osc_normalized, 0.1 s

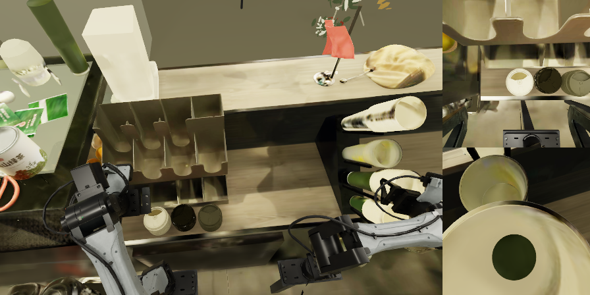R 162 -486 307, 91 -13 -39, -22 -96 -18, 92. L 189 298 325, 49 2 -87, 1 -100 -2, 98. Camera -101 48 962, 57 -3 -82, -9 -100 -2

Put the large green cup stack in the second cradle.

[0.019, 0.000, -0.053, -0.015, 0.005, 0.035, -0.42, 0.000, 0.000, 0.000, 0.000, 0.000, 0.000, -1.00]
